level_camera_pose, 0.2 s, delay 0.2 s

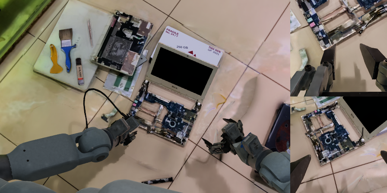R 234 1262 224, -47 71 52, 74 0 67, 101. L -46 1357 244, 35 87 33, 60 6 -80, 36. Camera 1467, 0 97 26, 100 0 0
R558815306453571552574500567101 L488839311535587533560506420036

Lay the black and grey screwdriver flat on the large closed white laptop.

L494839300537589527550505413036
